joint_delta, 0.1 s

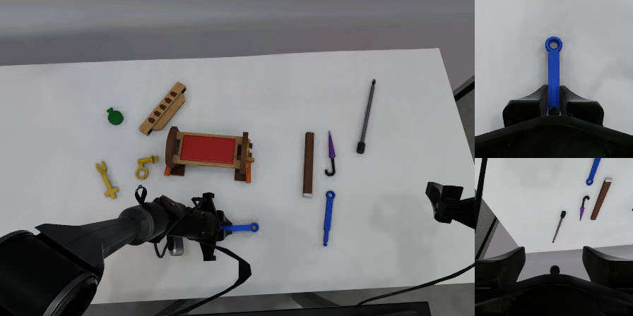R joints -12 63 -48 0 48 0, 266 -331 300, 55 -7 -83, 13 99 1, 78. L joints -32 123 -49 -75 24 -52, 247 46 28, -1 -49 -87, -100 -2 2, 14. Camera 177 18 774, 31 -1 -95, -3 -100 0

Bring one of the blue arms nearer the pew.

R500500500500500500499 L503493497501503500486
